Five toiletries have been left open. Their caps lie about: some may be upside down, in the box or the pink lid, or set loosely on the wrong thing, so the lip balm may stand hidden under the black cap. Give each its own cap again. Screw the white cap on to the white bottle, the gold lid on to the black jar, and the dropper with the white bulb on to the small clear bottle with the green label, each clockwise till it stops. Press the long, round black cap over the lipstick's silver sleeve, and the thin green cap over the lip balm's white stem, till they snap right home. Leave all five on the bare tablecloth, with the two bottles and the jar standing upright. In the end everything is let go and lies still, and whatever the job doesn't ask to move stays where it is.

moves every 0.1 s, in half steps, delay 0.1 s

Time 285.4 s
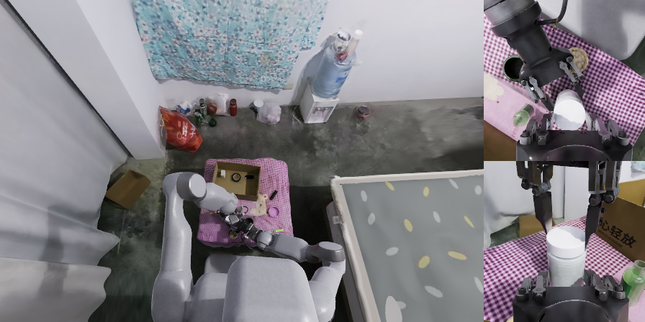C562 R484855330428550548556500583050e602761264 L487840329499600501403500478048e453681316

R496496501 L501500496497600499490
R497494503 L499498496498602501490e496498499
R497492503 L496498499501600502490e475508502
R495492504 L497500499500598500490
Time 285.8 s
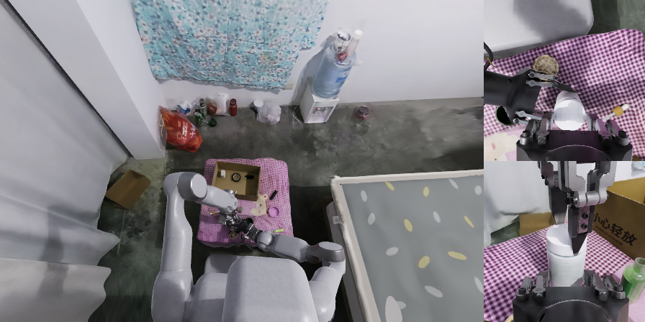C562 R484856329428550548556500583050e602761264 L487839328500600501409499542048e453680316

R495492504 L501500496500600500490
R495492504 L497498497499600503490e487504500
R493490504 L494498500499558503490e471510501
R495490504 L499500498500514500490
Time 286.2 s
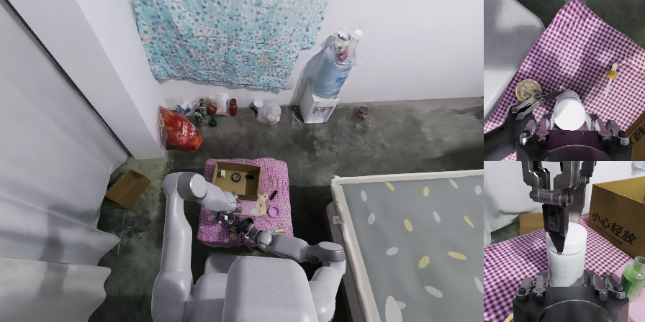C562 R484856329428551548556500583050e602761264 L487839328500600501451499587048e452681316

R496490506
R493490504
R493490504
R495490504
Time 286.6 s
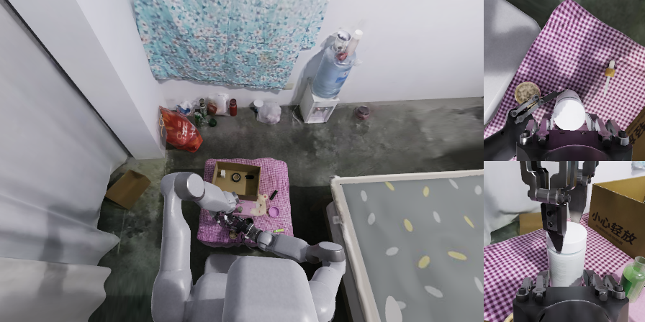C562 R484856329428551548556500583050e602761264 L487839328500600501451499587048e451681316

R495490504
R493490504
R493490504
R496490506
R496490506
R494490506
R494490506
R496492506501500502514 L500500500500500500517
R496492506501500502514 L500500500500500500517
R496490506501500502511 L501500502500500500515
R496490506 L501500502500500500505
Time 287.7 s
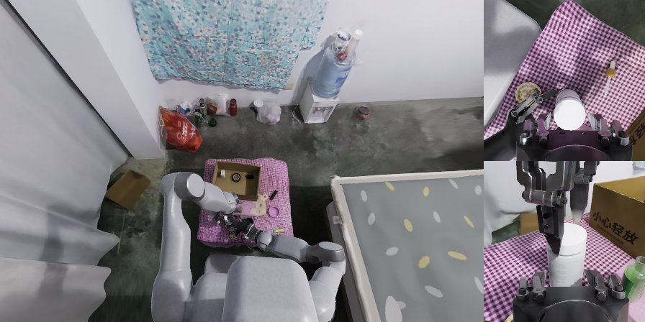C562 R484856329428551547555501583063e602761264 L487839327500600501451499587063e451681316

R496490508
R496490508
R496490508
R501486504 L499498503
R506484500 L499494503
R518476490 L499486503e453508499
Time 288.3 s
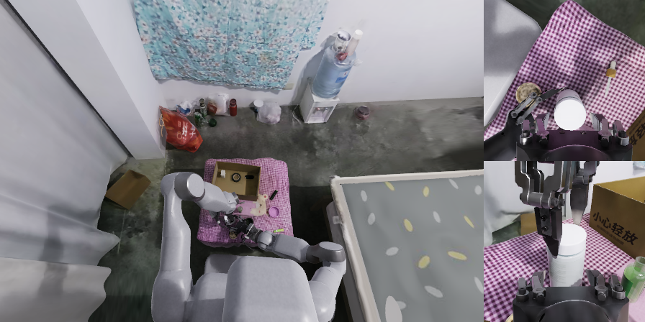C562 R485855328428551547555501583063e604760263 L487839328500600501451499587063e449681316

R528470482 L498480501e442508497
R539470466503500503500 L503472497
R543474452504498505500 L502464493
R546494425505498509500 L496458499
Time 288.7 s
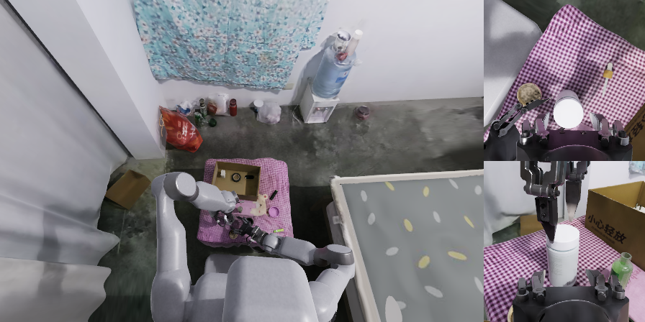C562 R494851322427549548555500583063e611757258 L486834328500600501451499587063e442680315

R546506411506500513500 L496456499e466474488
R544522405506500511500e524510433 L495460497e466478488
R539524415506500511500e514514434 L497466499
R531518447505502509500 L497476499
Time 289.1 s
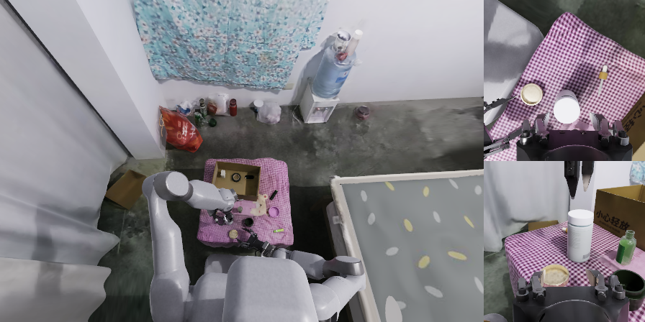C562 R502853304423540550554500584063e617756248 L485826327500600501451499587063e438675313

R523516467 L497484499
R509504490 L499492498
L500496500
R499496504
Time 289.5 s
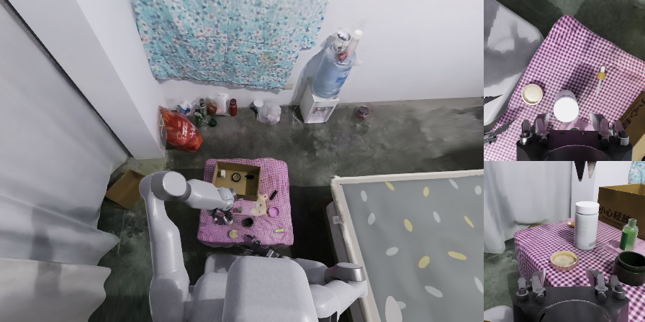C562 R505855300423539551555500584063e617757244 L485825327500600501451499587063e437673312

R499496504
R499496504
R499498503
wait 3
R492502507
R485506511
R467514522
R457522529
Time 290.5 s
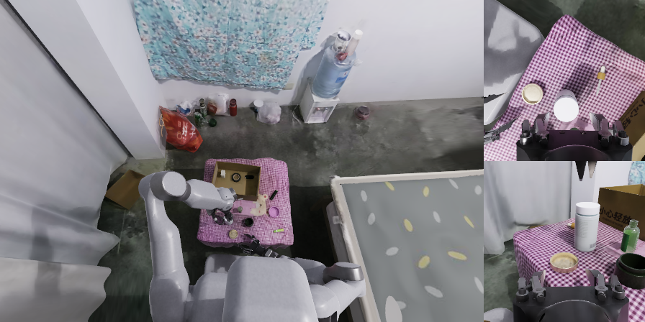C562 R502856302423538551555500583063e614759245 L485824327500600501451499587063e437673312

R455522530
R465522527e465530503
R480514517e477520495
R491508510
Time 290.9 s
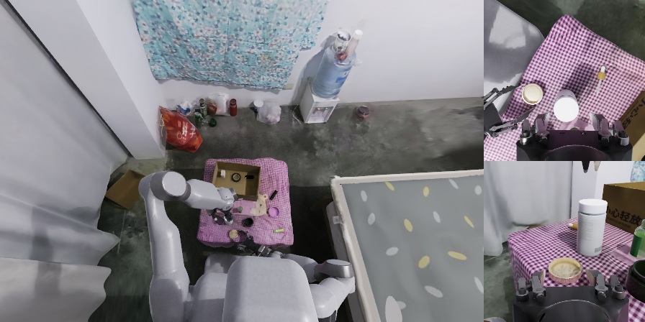C562 R493859308423538551555500583063e609764247 L485824327500600501451499587063e437673312

R498508501500500500460
R498504501500500500460
R499502498500500500460
R499502498500500500460
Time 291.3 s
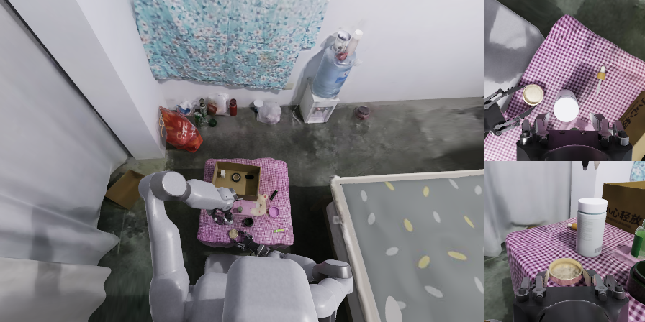C562 R493860308423538551555500583053e607765247 L485824327500600501451499587063e437673312

R499502498500500500460
R499502498500500500460
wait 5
R501494497 L501500497497498497500
R501488497 L504500494496494495500
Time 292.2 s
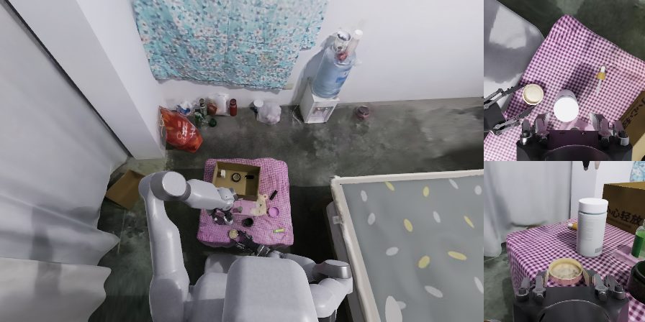C562 R493860308423538551555500583053e609764247 L485824326501600500450501587063e435673312

R501474497510492492490 L506500492492488490500
R501462497521486487490 L513500487489484485500
R504458501537476477490 L513500481482478479507
R505462496547468471490 L519498476478474474507
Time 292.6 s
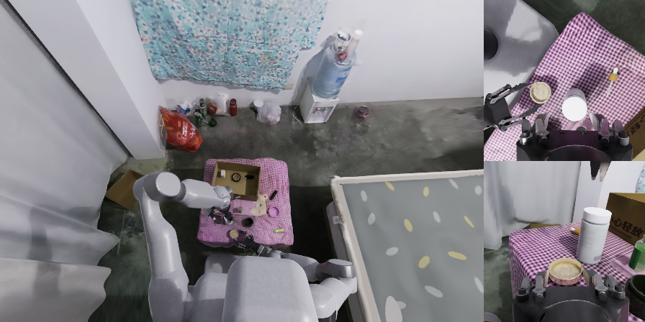C562 R494855307422539549545481587053e612761248 L488824323512599492443514581065e430675311

R510466499556464466490 L519500475473468471505e459518491
R511472496562462464490 L521500470469466470500e464524493
R509472495562460464490e520474510 L513502470466468474500
R511474494562460466490e522472507 L515502470464468474500
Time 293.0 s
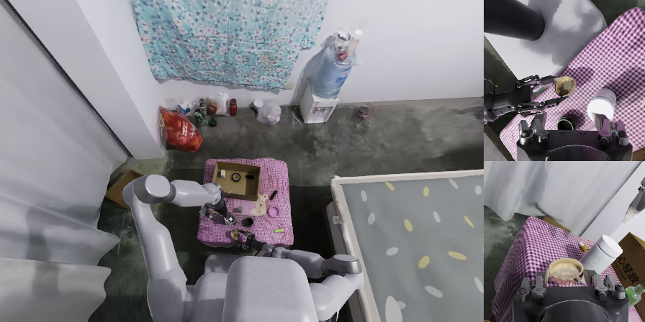C562 R497849305419539543505432573053e617754252 L493822315539588474433547557069e420681309

R513470500563460468490 L518504471463472477500
R512472498565460467490 L520504472463474477500
R512472498566460469490 L518508479469478483500e505542509
R511472494566460471490 L514512480475482487500e517534513
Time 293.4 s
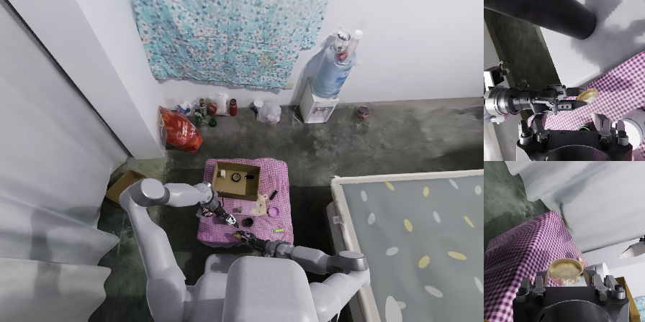C562 R499845304417540538473411536053e620749255 L498821310556574462434567533069e417689309

R511472496566460471490 L511514482482490491500
R511472494565460474490 L506518485485494494500
R511472496566460476490e515472508 L506514492493496498500e525510511
R513474495568460475490e515472506 L506510498e529496511
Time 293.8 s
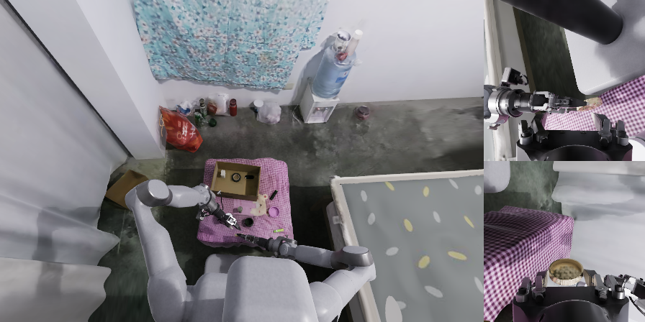C562 R502841302414540532453414479053e622742259 L500823307562567459436573523069e419693310

R512474498568460477490 L499506496
R509472497568458477490 L497504499
R512474498567460479490
R510470499566462482490 Le524490509
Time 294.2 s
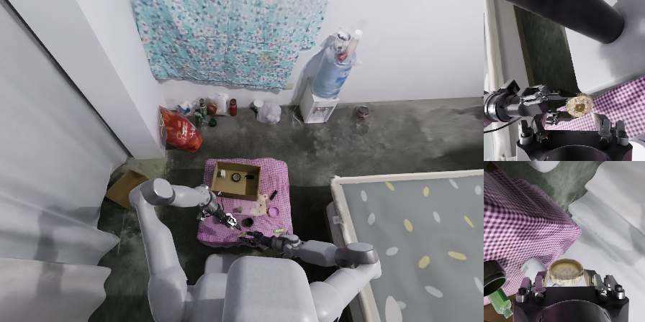C562 R505836301412540526455447428053e625737261 L500824306561567459436573523069e422693312

R503474501551470487490e511482496 Le529488509
R495472504537478492490e510490492 L494504500
R492478507521490495490 L494504502
R492480507510496499490
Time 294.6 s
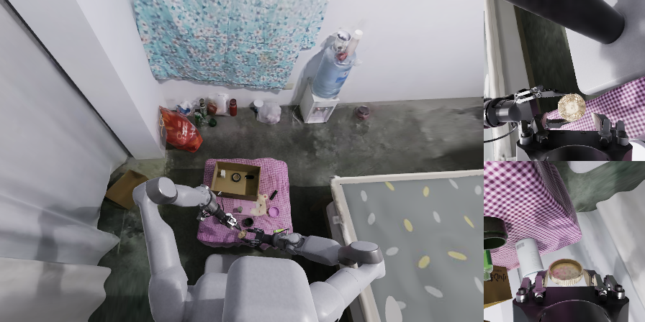C562 R505833302411540523465474410053e626734261 L500824306561567459436573523069e425691313

R493486504 Le516496505
R497492503 Le516496505
R498496501 L496502501
hold
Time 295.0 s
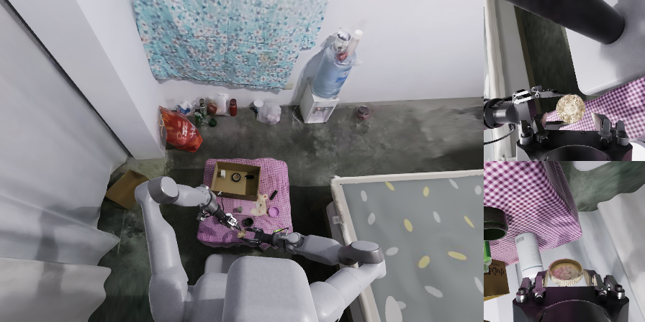C562 R505831302411540522466475409053e626733261 L500824306561567459436573523069e427691313

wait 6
L504506499
L508508497
L514518491
L521526488
